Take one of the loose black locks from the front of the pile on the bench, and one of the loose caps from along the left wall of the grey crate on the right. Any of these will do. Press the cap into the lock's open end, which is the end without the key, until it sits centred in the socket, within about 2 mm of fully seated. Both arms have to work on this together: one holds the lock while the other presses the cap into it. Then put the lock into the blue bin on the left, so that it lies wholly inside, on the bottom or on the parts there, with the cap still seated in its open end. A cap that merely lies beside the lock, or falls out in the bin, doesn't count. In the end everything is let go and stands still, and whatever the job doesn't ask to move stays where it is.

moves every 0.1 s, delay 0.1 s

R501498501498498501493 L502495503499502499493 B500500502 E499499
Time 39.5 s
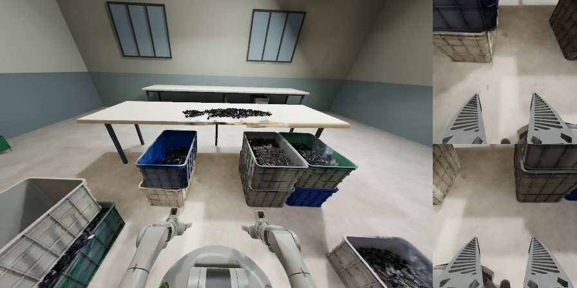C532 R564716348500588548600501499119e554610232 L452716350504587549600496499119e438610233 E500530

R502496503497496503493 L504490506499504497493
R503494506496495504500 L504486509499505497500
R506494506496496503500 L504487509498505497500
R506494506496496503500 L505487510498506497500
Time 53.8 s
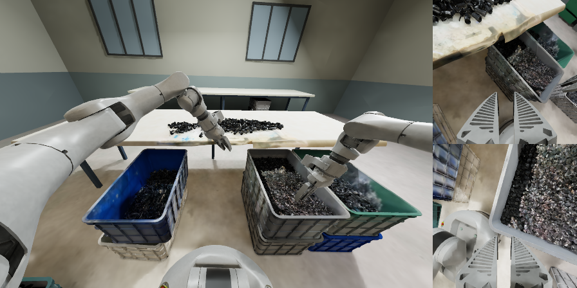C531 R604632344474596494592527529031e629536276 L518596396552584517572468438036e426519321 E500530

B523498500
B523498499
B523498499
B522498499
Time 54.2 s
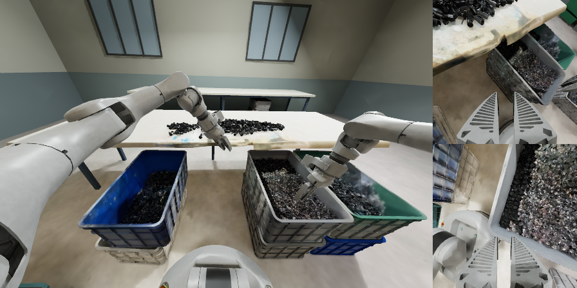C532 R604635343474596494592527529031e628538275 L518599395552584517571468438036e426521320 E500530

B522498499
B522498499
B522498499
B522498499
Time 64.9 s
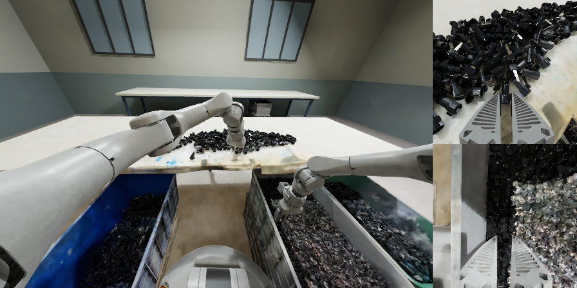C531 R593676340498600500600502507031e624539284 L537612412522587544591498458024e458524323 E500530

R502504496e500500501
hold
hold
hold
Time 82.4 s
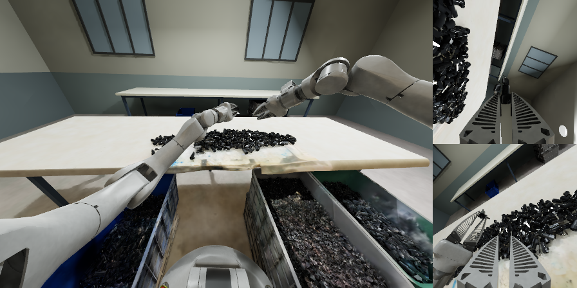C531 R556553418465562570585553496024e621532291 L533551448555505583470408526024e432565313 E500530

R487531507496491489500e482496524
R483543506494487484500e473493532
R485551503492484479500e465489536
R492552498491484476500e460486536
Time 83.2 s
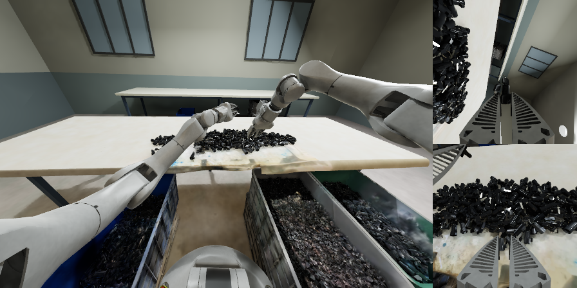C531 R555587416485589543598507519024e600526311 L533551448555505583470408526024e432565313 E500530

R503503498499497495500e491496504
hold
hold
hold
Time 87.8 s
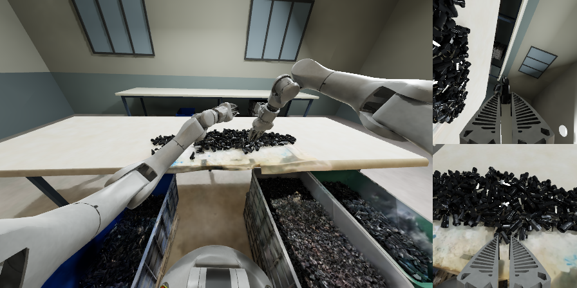C531 R556589415490591541597500523024e596524314 L533551448555505583470408526023e432565313 E500530

hold
R500500500500500500507
R500500500500500500507
R500500500500500500505
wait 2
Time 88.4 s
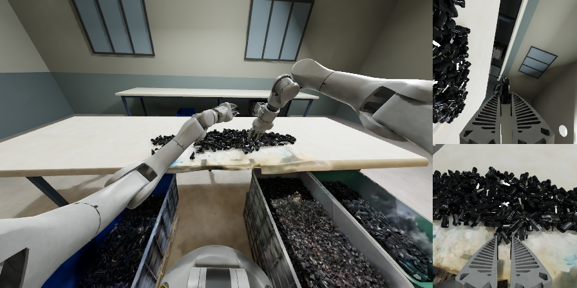C531 R556589415490591540597500523030e596524314 L533551448555505583470408526023e432565313 E500530

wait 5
R506499498e504498498
R522498492500501497500e515493491
R543498481500503494500e529486481
R554497469499505494500e540481471
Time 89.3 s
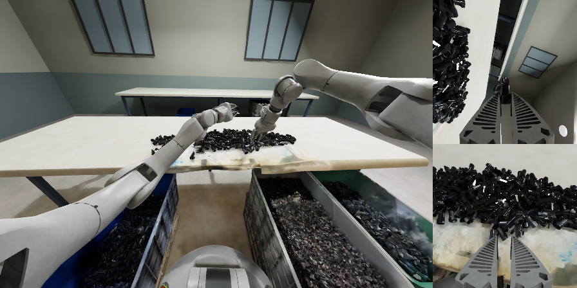C531 R564590411495592539598496522031e602522309 L533551448555505583470408526023e432565313 E500530

R559501456497506495500e545481462
R554508444495506498500e544485455
R541514437493507502500e541492452
R525517437493506505500e534498455
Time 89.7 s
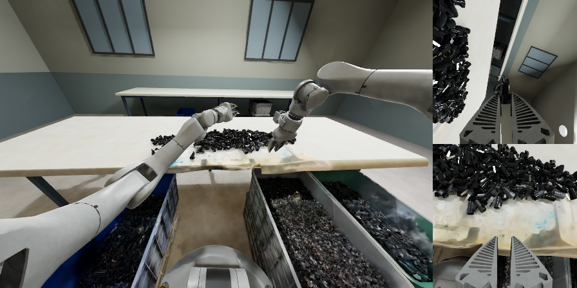C531 R583596391502595532599493516031e616517297 L533551448555505583470408526023e432565313 E500530

R511515447494505505500e525501462
R502508467497503504500e515502476
R499500488499502503500e506501489
R499498497
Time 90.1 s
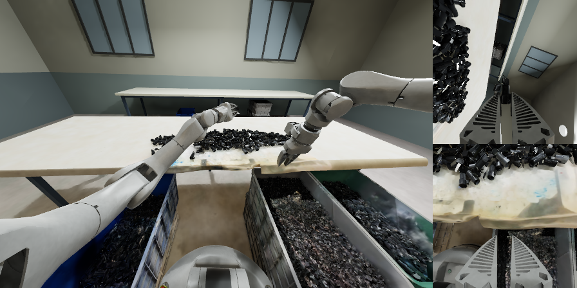C531 R588602373498597525599499511031e625517284 L533551448555505583470408526023e432565313 E500530

hold
hold
hold
hold
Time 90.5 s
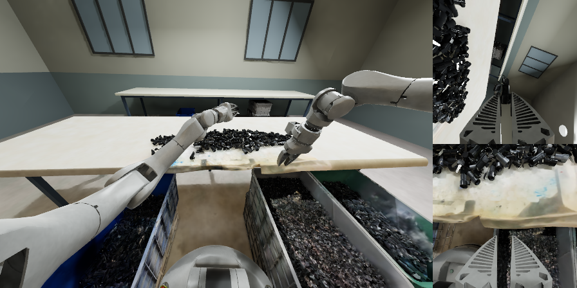C531 R587601373497597525599500510031e625518283 L533551448555505583470408526023e432565313 E500530

hold
R502519496498501499500e501505500
R507567483493504499500e501518501
R513623461488506499500e502533501
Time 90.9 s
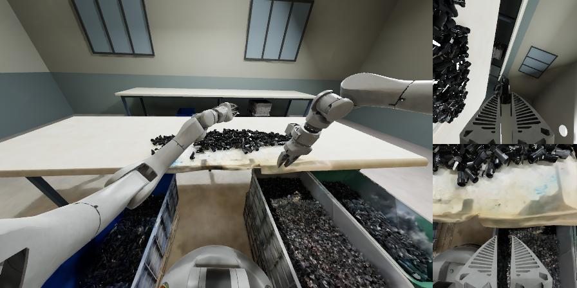C531 R588607372498597523600500508031e625520283 L533551448555505583470408526023e432565313 E500530

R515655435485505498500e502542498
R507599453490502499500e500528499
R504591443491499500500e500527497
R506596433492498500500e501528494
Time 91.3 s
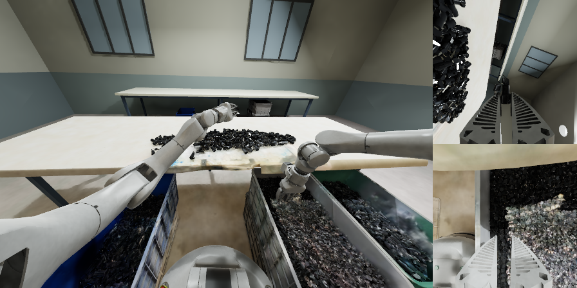C531 R593654353500600507600499503031e626531283 L533551448555505583470408526023e432565313 E500530

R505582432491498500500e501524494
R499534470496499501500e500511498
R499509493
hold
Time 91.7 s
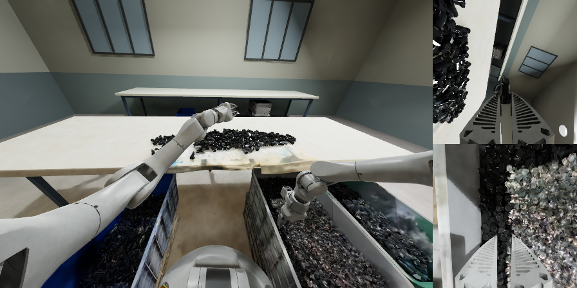C531 R595677334500600498600500504031e626538281 L533551448555505583470408526023e432565313 E500530

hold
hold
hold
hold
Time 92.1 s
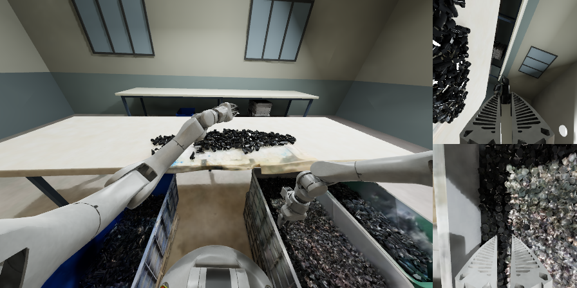C531 R595678334500600499600500505031e626538281 L533551448555505583470408526023e432565313 E500530

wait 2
R508500506e499500501
R527500518e497499505
R542498524e496499508
R538497520e497499507
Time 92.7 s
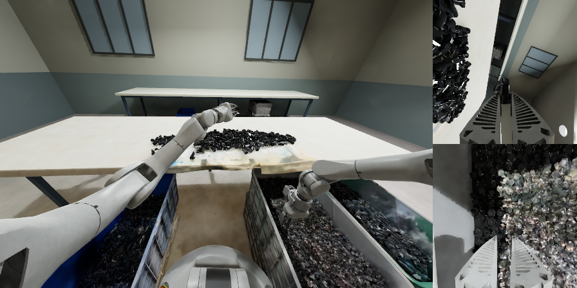C531 R602678338499600499600501505031e626539282 L533551448555505583470408526023e432565313 E500530

R518497509e498499503
R504498502
hold
hold
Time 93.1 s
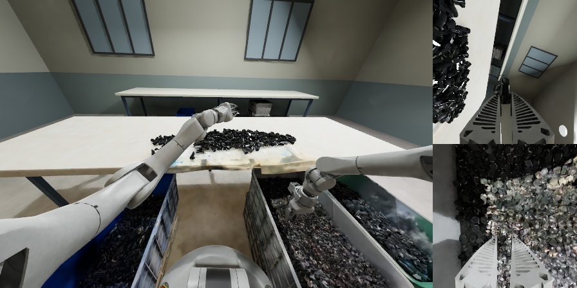C531 R609678342500600499600500505031e625539284 L533551448555505583470408526023e432565313 E500530

hold
R499503500e499501501
R499509501e498504503
R499512501e497505503
R499507501e499503502
R499502501
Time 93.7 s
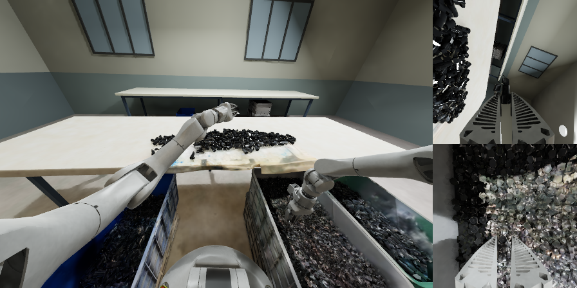C531 R609680342500600498600500505031e624540285 L533551448555505583470408526023e432565313 E500530

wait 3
R500500501e501500499
R500498501e501499498
R500497501e501498498
R499497501e501498499
hold
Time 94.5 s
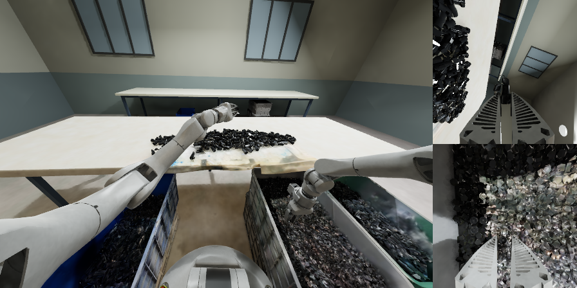C531 R608680342500600499600500505031e624540285 L533551448555505583470408526023e432565313 E500530

hold
R501500498
R501500498
R500500498
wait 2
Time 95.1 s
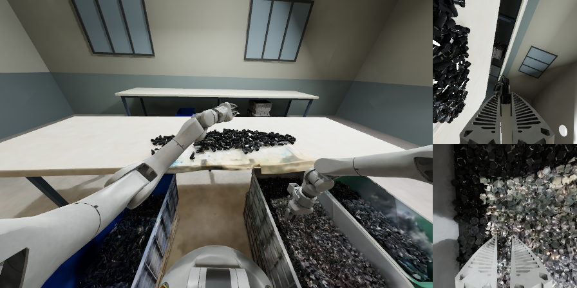C531 R609680342500600499600500505031e624539285 L533551448555505583470408526023e432565313 E500530

hold
R500501499500500500491
R500501500500500500491
R500500500500500500474
R500500500500500500480
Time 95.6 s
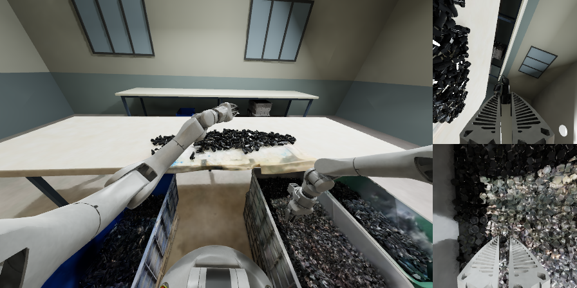C531 R608680342500600499600500505018e624539284 L533551448555505583470408526023e432565313 E500530

R500500500500500500487
R500500500500500500487
R500500500500500500487
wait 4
R500486505501500500490
R500472511501501499490
R498464514
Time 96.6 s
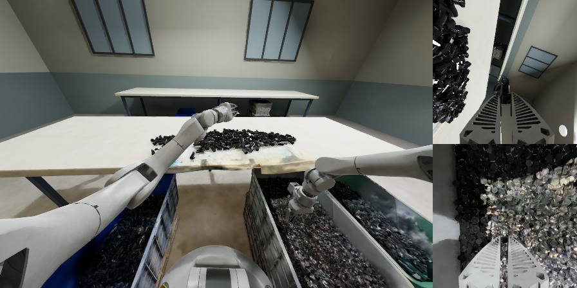C531 R609675343501600499600499504014e625537284 L533551448555505583470408526023e432565313 E500530

R495462515502501500490
R491462517503501502490
R489462517503501502490
R487463517502501502490
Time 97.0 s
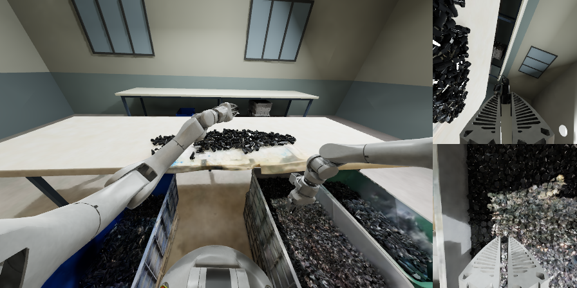C531 R607663347500600501600500503014e626533283 L533551448555505583470408526023e432565313 E500530

R485463516502500503490
R484464516503500504490
R484465516503501504490
R482466516503501504490
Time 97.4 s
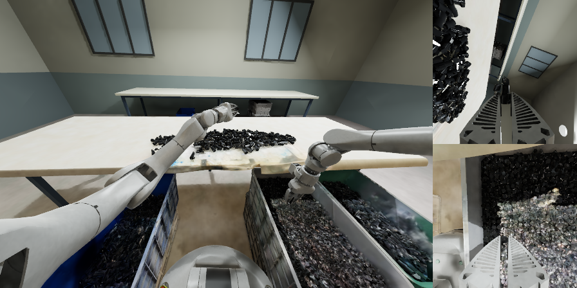C531 R601649352496600503600504502014e626528283 L533551448555505583470408526023e432565313 E500530

R482466517503501504490
R481467517504501505490
R481467517504501505490
R479468516504502505490
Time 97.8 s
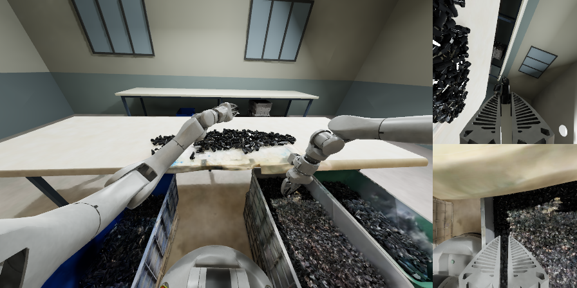C531 R594637358490599507599510500014e626524282 L533551448555505583470408526023e432565313 E500530

R479468517504502505490
R479469518504503506490
R480469519505504506490
R481469521505504505490
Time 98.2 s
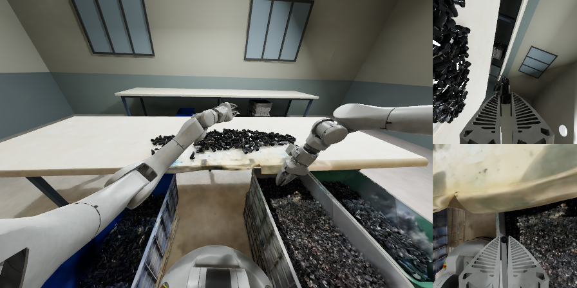C531 R585624364482598512598519496014e626521282 L533551448555505583470408526023e432565313 E500530

R480469522506505506490
R480470523506506506490
R481470523506506506490
R482470526507507506490
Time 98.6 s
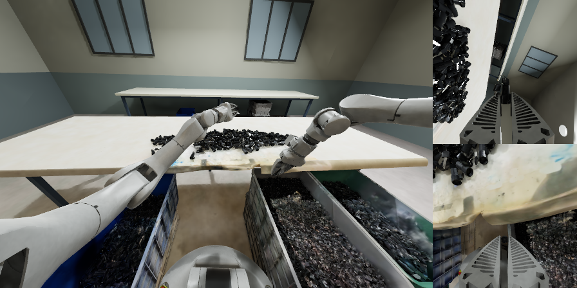C531 R578613372475595521596527490014e626519281 L533551448555505583470408526023e432565313 E500530

R483471526507508506490
R485472528507509507490
R486472529507509507490e501493496
R490474531508511506490e501493496
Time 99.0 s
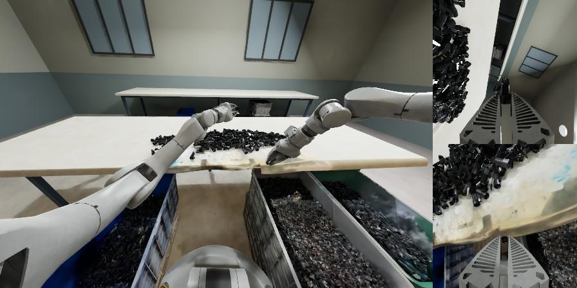C531 R572604381470591530592536483014e627518279 L533551448555505583470408526023e432565313 E500530

R491473533508512506490
R495483521505507504490
R500494508502502501490
R500497503
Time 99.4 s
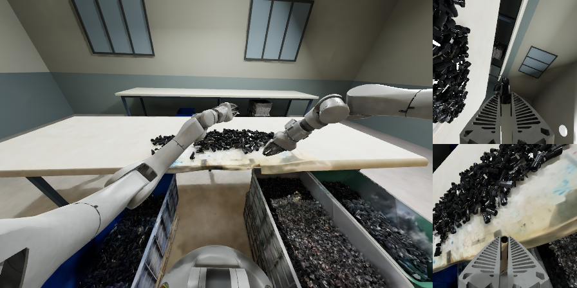C531 R570597390469586541587543475014e627517278 L533551448555505583470408526023e432565313 E500530

R499497503
R499497503
R500497503
R500498502
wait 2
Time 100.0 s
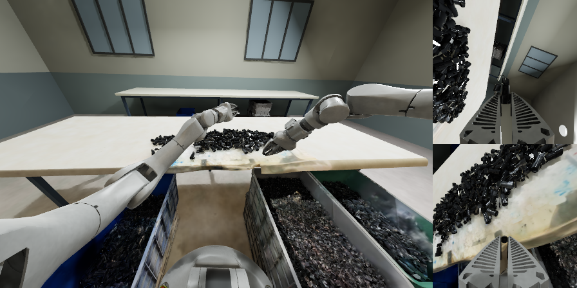C531 R570596390469586541587543476014e627517279 L533551448555505583470408526023e432565313 E500530

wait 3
R498499503e499500501
R494496509502500500490e498501504
R490496517504501499490e497504508
R483494525506501499490e495507513
R477493530507500500490e493510517
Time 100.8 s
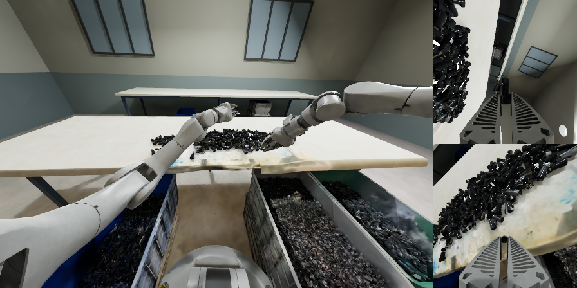C531 R567592397469583547587545478014e626517281 L533551448555505583470408526023e432565313 E500530

R471491534508501501490e491513519
R466489536509501503490e490517520
R462486537510502504490e489521521
R460484536510503506490e488524520
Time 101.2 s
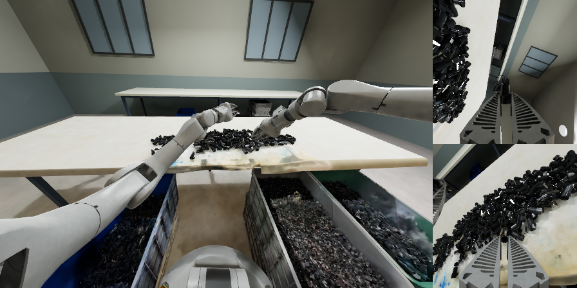C531 R555581413468574560585550484014e623522288 L533551448555505583470408526023e432565313 E500530

R461482533510504508490e487526519
R464479530509504509490e487529517
R469477528509505511490e487530515
R477480524508506512490e488531511
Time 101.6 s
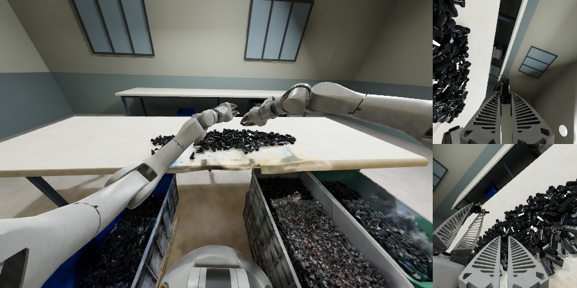C531 R539563431463555575576564490014e617533296 L533551448555505583470408526023e432565313 E500530

R484480521507507512490e489530508
R491481517505507512490e489528506
R498486514504507511490e491525504
R502492511503506509490e493521501
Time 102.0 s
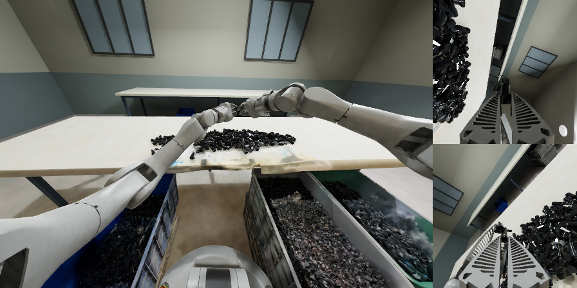C531 R536551438463540584564576492014e614541299 L533551448555505583470408526023e432565313 E500530

R503497507501504506490e495516501
R502500503500502504490e497511500
R501505501e499506500
R500507500
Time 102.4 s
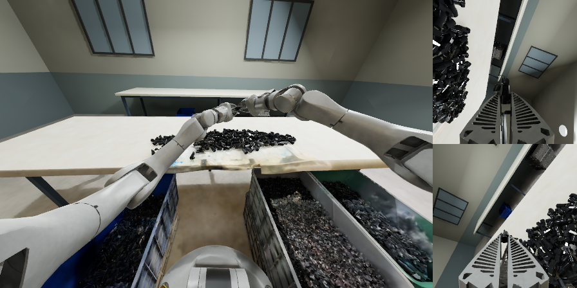C531 R537547441464534587557582491014e612547299 L533551448555505583470408526023e432565313 E500530

R500504499
R500504499
R500504499
R500503500
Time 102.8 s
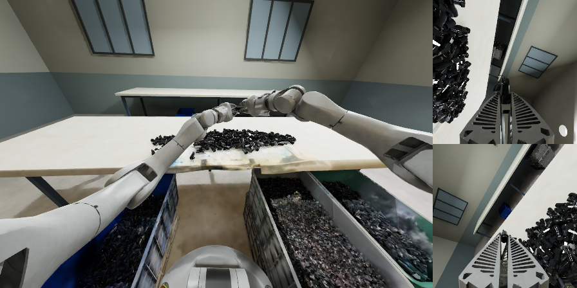C531 R537548441464535587557582491014e612547299 L533551448555505583470408526023e432565313 E500530

R500502500
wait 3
R499502500
R498502500
R498502501
R499502502
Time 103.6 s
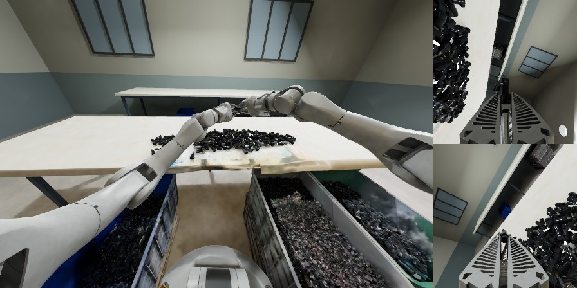C531 R536548441464535587557582491014e612547299 L533551448555505583470408526023e432565313 E500530

R499503502
R498502501
R498502501
R498502502
